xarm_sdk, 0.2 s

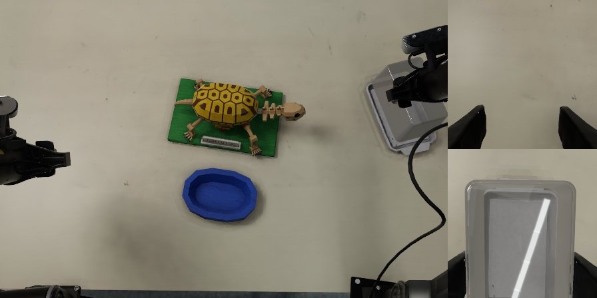R 389 -358 96, 28 6 -96, 24 -97 1, 77. L 229 306 195, 40 1 -92, 4 -100 1, 58. Camera 7 -7 865, 33 1 -94, 0 -100 -1
right.set_servo_cartesian([388.8, -358.0, 95.6, 179.2, -16.7, 14.4])
right.set_gripper_position(652)
left.set_servo_cartesian([229.3, 306.3, 194.7, 179.4, -23.4, 2.4])
left.set_gripper_position(498)

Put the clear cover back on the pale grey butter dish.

right.set_servo_cartesian([385.1, -356.4, 87.7, 180.0, -15.6, 14.0])
right.set_gripper_position(565)
left.set_servo_cartesian([229.3, 306.3, 194.8, 179.4, -23.4, 2.4])
left.set_gripper_position(509)
